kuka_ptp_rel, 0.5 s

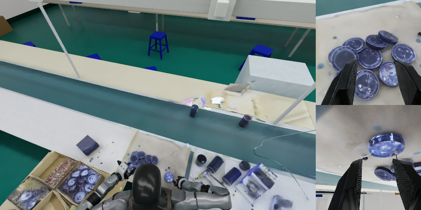R joints 27 -100 19 -55 -109 -9 21, 145 -146 58, 46 35 -82, -58 81 2, 35. L joints 45 75 25 -50 -61 14 -9, 204 133 135, 67 -57 -48, -65 -76 1, 43. Camera -103 -54 1101, 65 2 -76, 1 -100 -3

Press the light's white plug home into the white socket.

R: PTP_REL {A1 0.66, A2 -0.56, A3 0.00, A4 0.02, A5 -0.34, A6 0.87, A7 -0.25}
R: GRIP(34.8)
L: GRIP(43.3)
